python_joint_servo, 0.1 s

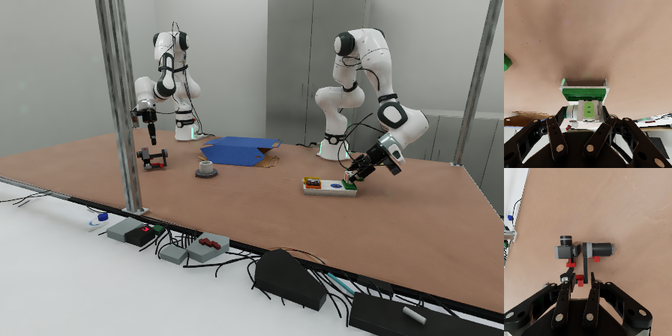R joints 13 9 8 -139 50 163 18, 522 -324 117, 24 33 -91, -63 -66 -41, 36. L joints 19 23 16 -126 -56 116 -34, 475 672 68, 22 -68 -70, 94 33 -3, 80. Camera 1665 804 487, -85 -41 -32, -43 90 0
right.servo_j([0.225, 0.163, 0.142, -2.426, 0.869, 2.848, 0.317])
right.gripper.move(0.036)
left.servo_j([0.328, 0.407, 0.272, -2.194, -0.975, 2.020, -0.601])
left.gripper.move(0.080)

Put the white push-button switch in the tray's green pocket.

left.servo_j([0.330, 0.422, 0.271, -2.186, -0.980, 2.022, -0.593])
left.gripper.move(0.040)
